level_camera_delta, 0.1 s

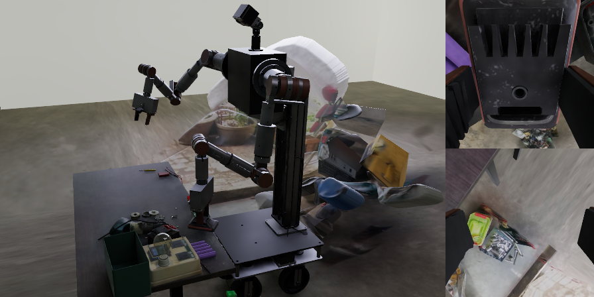R -463 644 2229, -23 97 -10, -85 -15 51, 72. L -78 783 1372, 0 100 -1, 30 1 95, 51. Base. Camera 873, 0 34 94, 100 0 0

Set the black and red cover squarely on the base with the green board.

R500500500 L493497512500512501495 B500500500
